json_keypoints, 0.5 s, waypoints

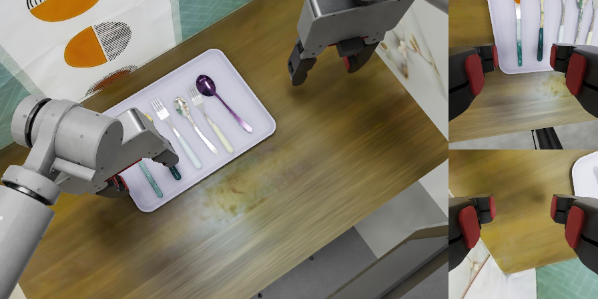R 442 -293 112, 0 0 -100, 35 94 0, 106. L 474 163 92, -1 -13 -99, -11 -99 13, 106. Camera 222 128 1032, 20 -14 -97, -56 -83 0
{"right": {"points": [441.8, -293.4, 232.0, 419.9, -352.2, 111.8, 464.5, -234.3, 112.2]}, "left": {"points": [475.1, 178.6, 211.3, 467.4, 100.7, 100.7, 481.0, 224.8, 84.0]}}

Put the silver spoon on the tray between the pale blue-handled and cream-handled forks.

{"right": {"points": [442.0, -290.7, 230.8, 420.4, -349.5, 110.6, 464.4, -231.5, 110.9]}, "left": {"points": [449.1, 289.3, 225.9, 439.4, 224.2, 107.4, 459.7, 348.5, 104.4]}}
